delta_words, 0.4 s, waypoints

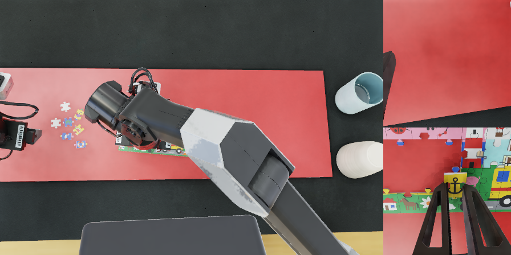R -28 824 137, 1 100 7, 100 0 -9, 13. L -281 769 146, 5 96 27, 99 -1 -16, 95. Camera 852, 8 98 19, 100 -8 0

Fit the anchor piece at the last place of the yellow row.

R down 2 tipaway 0 close 2 L right 0 tipaway 0
